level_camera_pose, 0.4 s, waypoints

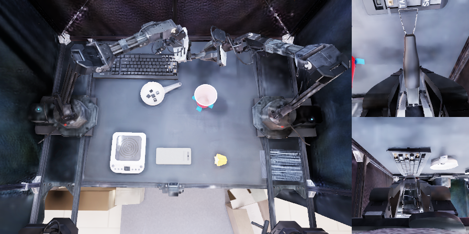R 113 872 516, -85 53 2, -3 0 -100, 23. L 54 886 518, 33 94 1, 3 -2 100, 23. Camera 1004, -1 97 25, 100 1 0
R528718379415553502497500400023 L514721380533594501503498600023

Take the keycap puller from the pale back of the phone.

R528718379415553502497500400000 L514721380533594501503498600042
